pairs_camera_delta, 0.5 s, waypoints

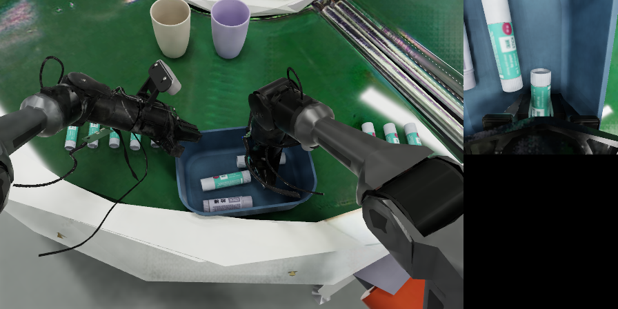R 49 7 801, -7 38 92, -11 -92 37, 22. L -73 -39 770, 75 20 63, -41 -61 68, 3. Camera 730, 6 -47 -88

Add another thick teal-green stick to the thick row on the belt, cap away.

R: position x=+12 y=-39 z=-66 rotation rx=+2.5 ry=-2.3 rz=-2.3 grip=-5 | L: position x=+0 y=+0 z=+0 grip=-3
